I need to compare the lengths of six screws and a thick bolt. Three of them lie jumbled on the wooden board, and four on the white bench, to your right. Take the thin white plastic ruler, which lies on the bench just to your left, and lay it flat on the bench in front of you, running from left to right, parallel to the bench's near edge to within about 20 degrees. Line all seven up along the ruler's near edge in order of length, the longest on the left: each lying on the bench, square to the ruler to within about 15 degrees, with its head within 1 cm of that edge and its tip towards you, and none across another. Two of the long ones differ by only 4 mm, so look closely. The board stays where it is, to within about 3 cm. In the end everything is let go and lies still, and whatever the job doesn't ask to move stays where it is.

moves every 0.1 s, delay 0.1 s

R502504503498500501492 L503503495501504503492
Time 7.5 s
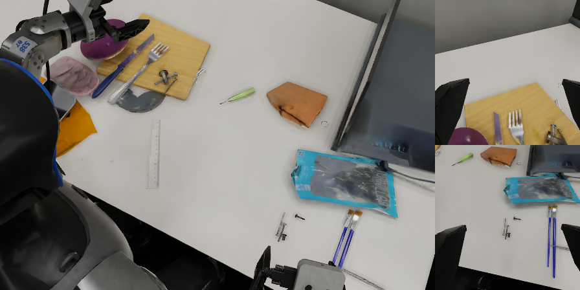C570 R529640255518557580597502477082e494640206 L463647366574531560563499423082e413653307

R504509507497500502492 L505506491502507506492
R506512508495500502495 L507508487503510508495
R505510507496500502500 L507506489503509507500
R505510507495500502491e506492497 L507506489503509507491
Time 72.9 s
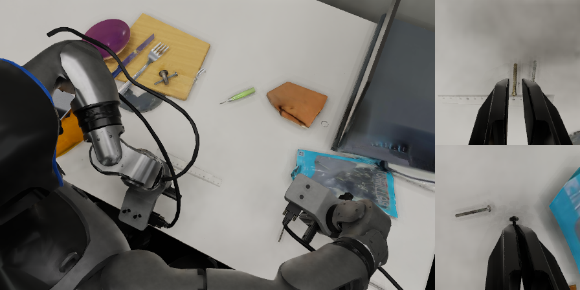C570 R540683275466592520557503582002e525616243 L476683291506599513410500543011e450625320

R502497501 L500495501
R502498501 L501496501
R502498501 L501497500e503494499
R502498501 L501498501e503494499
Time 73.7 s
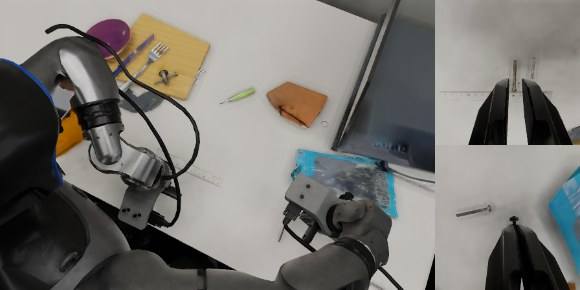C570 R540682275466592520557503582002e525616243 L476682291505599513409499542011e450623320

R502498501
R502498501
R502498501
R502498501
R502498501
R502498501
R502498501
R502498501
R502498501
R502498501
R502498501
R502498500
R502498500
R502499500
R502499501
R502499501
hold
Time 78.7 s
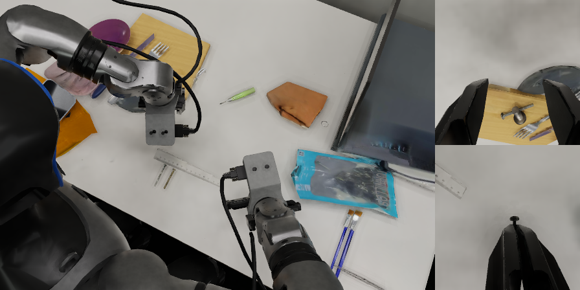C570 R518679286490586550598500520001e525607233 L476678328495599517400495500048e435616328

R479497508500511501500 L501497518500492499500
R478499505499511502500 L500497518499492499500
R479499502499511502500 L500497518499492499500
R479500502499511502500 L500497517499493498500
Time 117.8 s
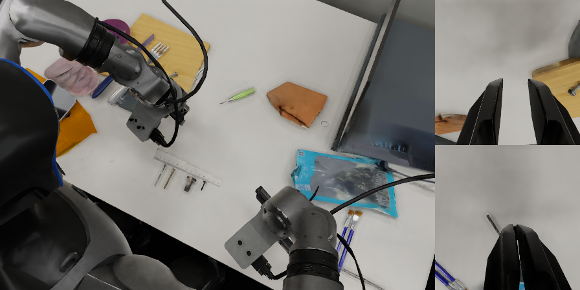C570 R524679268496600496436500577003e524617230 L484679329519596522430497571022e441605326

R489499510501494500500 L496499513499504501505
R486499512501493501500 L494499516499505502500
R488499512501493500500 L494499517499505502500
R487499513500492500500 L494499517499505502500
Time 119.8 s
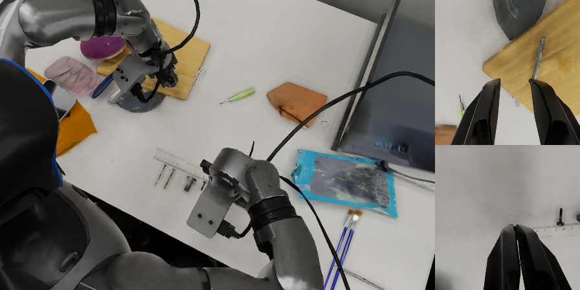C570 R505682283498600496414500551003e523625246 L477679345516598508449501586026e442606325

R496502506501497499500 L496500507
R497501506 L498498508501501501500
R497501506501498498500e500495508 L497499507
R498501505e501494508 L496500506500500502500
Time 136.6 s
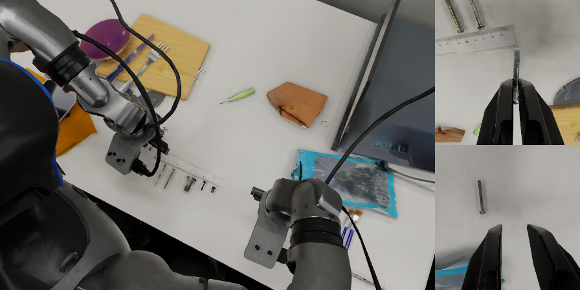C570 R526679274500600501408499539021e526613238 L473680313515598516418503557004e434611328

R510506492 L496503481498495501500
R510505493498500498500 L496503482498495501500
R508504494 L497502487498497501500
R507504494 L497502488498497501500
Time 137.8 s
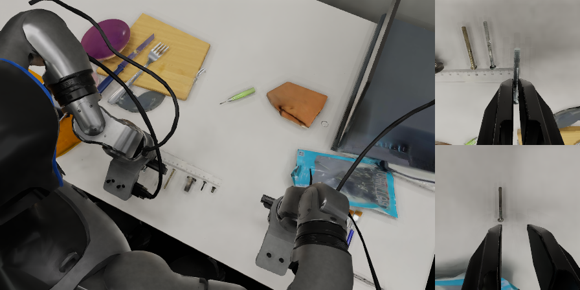C570 R530681271499600500407499538021e525614238 L470682304508598516411500546004e439617327

R505504495 L497502490e499511499
R505503495 L499501491497499500500
R504503495 L500500492
R504503495 L499501491
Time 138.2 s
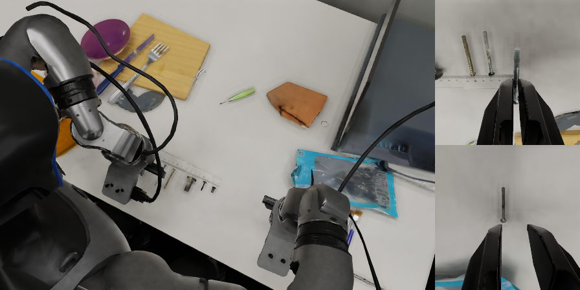C570 R531682271499600500407499538021e525614238 L469683302507599516410499544004e439619326

R505504495 L498502491498499500500
R505504495 L498502490
R505504494 L498502490
R504503494 L498501491498500500500
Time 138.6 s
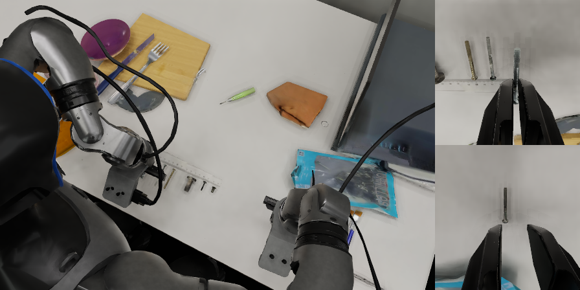C570 R531682271499600500407499538021e525614238 L468683301506599515409499542004e440620326

R505503494 L498501491
R505503495 L498502491497499500500
R506503494 L497502490
R506503494 L498501491
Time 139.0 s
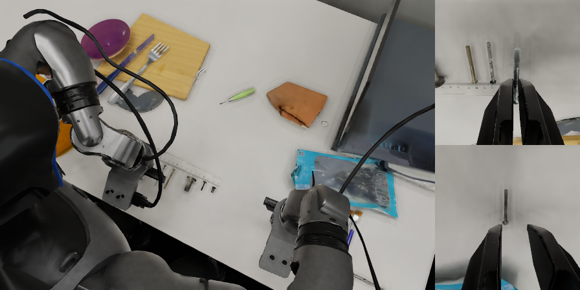C570 R532683270499600500407499537021e525614238 L468684300505599515409499541004e441621326

R505503495 L499500493
R505502495 L499500494
R504502495 L499500494
R504502495 L499500494
R504502495 L499500494
R504502495 L500500494
R504502495 L500501494
R504502495 L500501494
R504502496 L500500494
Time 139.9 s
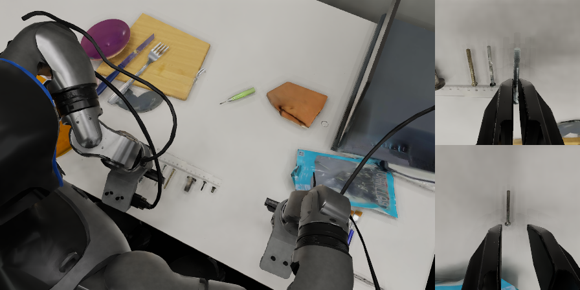C570 R532683270499600500407499538021e525614237 L468684299505599515409499540004e441622325

R502501498 L499500495
L499500495
L499500494
L500500494
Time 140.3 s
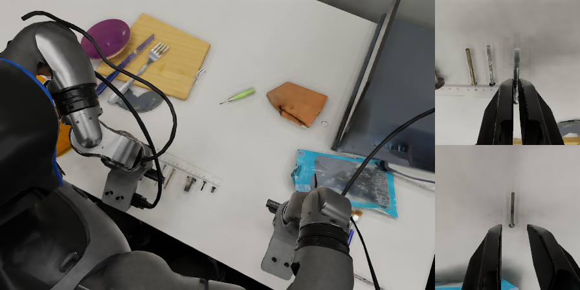C570 R533683269500600499408500538021e525614237 L468684299505599515408499540004e441622325

L500501494
L500501494
L500501494
L500500494
L499500494
L499500494
L499500495
L500501495
L500501494
L500501494
L499500494
L499500494
L499500494
L500503494
L501506493
L501508493
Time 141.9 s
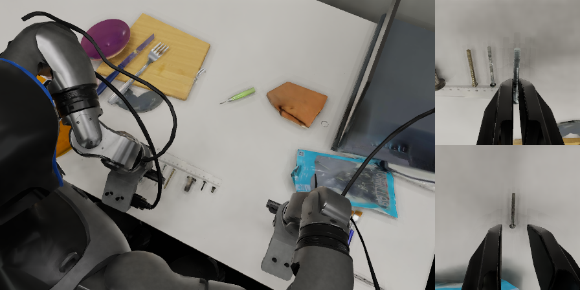C570 R533683269500600499408500538021e525614237 L468684299505599515409499540004e441622325

L501508493497502499500
L501508494497501499500
L501508494497501499500
L500508494
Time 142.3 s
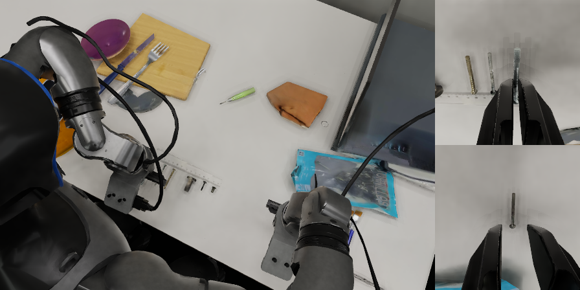C570 R533683269500600499408500538021e525614237 L468687299505599514408499540004e441624325

L500506494
L500506494
L500505494
L500506494
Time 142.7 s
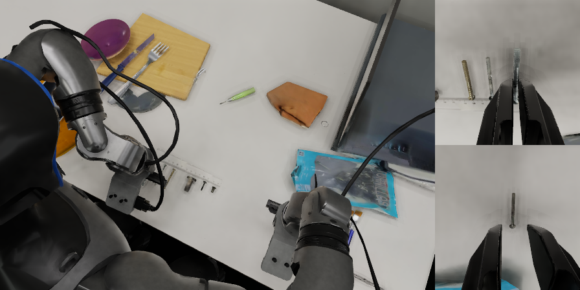C570 R533683269500600499408500538021e525614237 L468689299505599514408499540004e441625325

L500505494
L500506493
L500500500500500500500
L500500500
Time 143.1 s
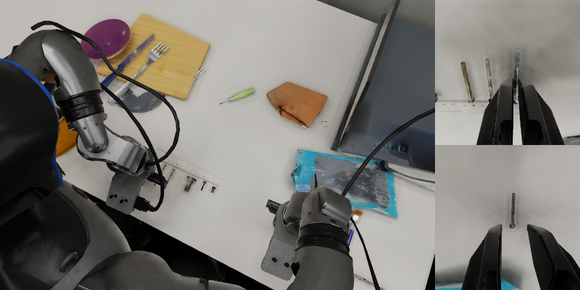C570 R533683269500600499408500538021e525614237 L468689299505599514409498541004e441625325

L499500498
L498500495
L499500495
L499500495
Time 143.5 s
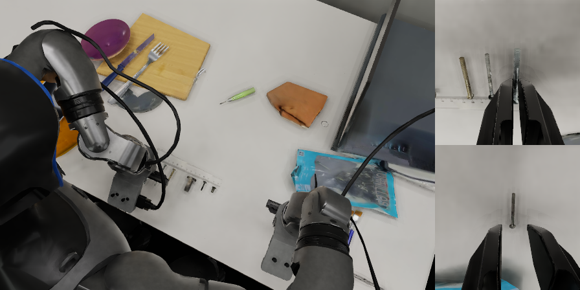C570 R533683269500600499408500538021e525614237 L468689300505599515408498540004e442625325

L499500495
R500501499500500500495 L499500495
R500503499500500500495 L499500495
R500504499 L499500495
R500504499 L499500495
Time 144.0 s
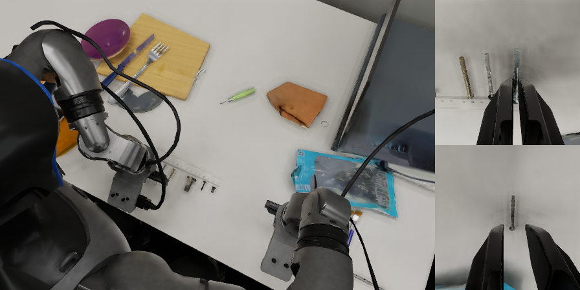C570 R533684269500600499408500538018e525614237 L468689300505599515408498540004e442625325

R500503499 L499500495
R500503499 L499500496
R500504499 L500500497
R500504499
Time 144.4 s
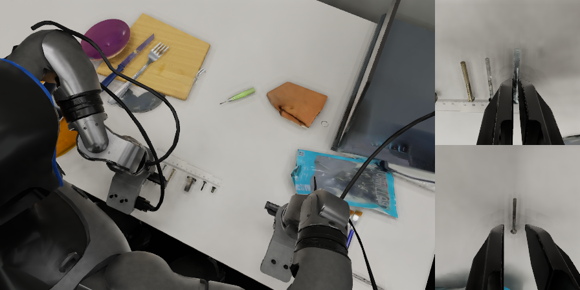C570 R533685268500600499408501539018e525615237 L468689299505599514409499540004e441625324

R499504500
R499504500
R499504500
R501504499
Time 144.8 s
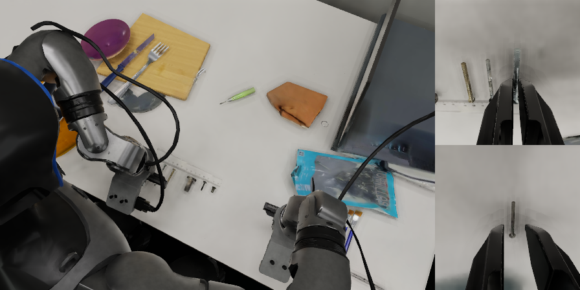C570 R532686268500600499408500538018e525616237 L468689299505599514408499540004e441625324

R501504499
R501505500
R500504500
R501504500
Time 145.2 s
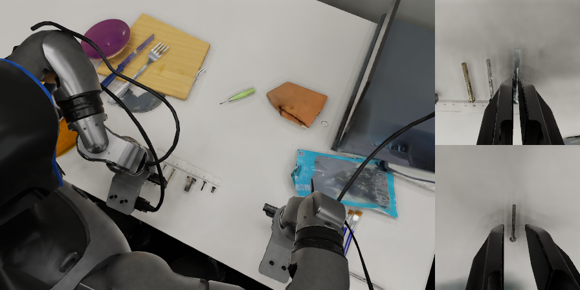C570 R532687268500600499408500538018e525616237 L468689299505599514408499540004e442625324

R501504499
R501503499
R500503499
R500504500
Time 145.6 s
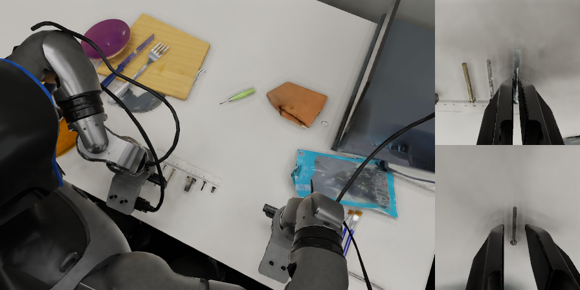C570 R532688268500600499408500538018e525617237 L468689299505599514408499540004e442625324

R500504500
R501504500
R500500500
hold
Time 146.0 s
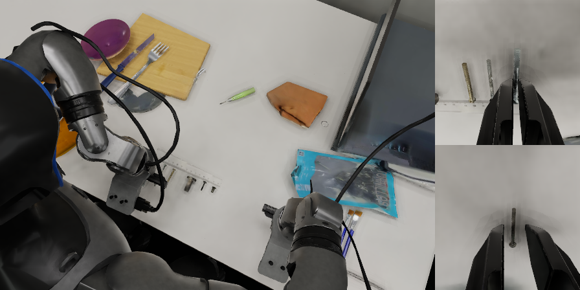C570 R532689268499600499408500538018e525617238 L468689299505599514408499540004e442625324

R499499500
R500498500
R498498500
R498499501
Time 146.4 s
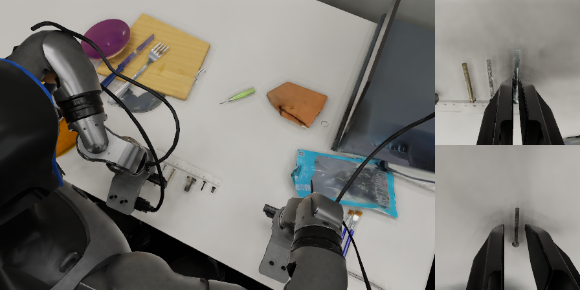C570 R533689268501600499408501538018e525617238 L468689299505599514408499540004e442625324

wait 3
R499501501
R499501501501500501494 L500500500500501500514
R500501501501500501494 L500500501500500500507
R500500500500500500491
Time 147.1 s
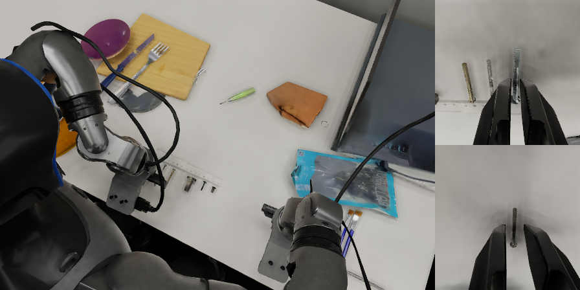C570 R532689268500600499408500538014e525617238 L468689299505599514409499540010e442625324

R501500499500500499493
R500500499500500500495
hold
hold
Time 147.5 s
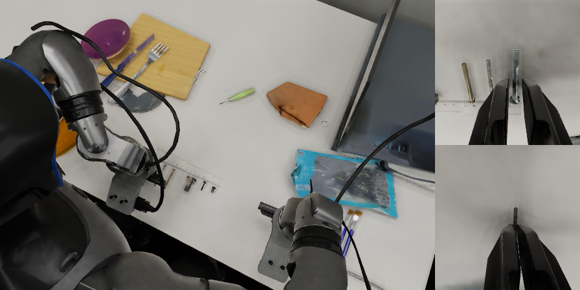C570 R532689269500600499408500539003e525617238 L468689299505599514408499540011e441625324

hold
R501495499 L500495500
R501490499 L500491500
R500481500 L500482499
R499475502 L500477500
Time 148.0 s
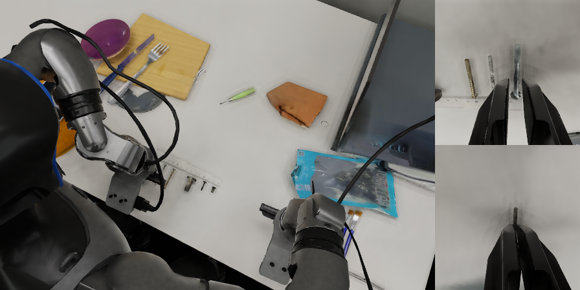C570 R533687267500600499408501539003e525616237 L468687299505599514409499541011e441624325

R498481503 L499483499
R497491502 L499492499
R497497503 L499498499
R499498503
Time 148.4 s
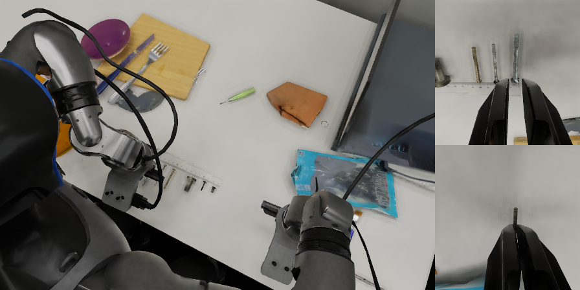C570 R532682267500600498408500539003e525613236 L468682299505599514409499541011e441621326

R500498503
R500498503
R500498503
R500498503
R500498503
R500498503
R500498503
R500498503
R500498503
R500498503
R500498503
R500499502
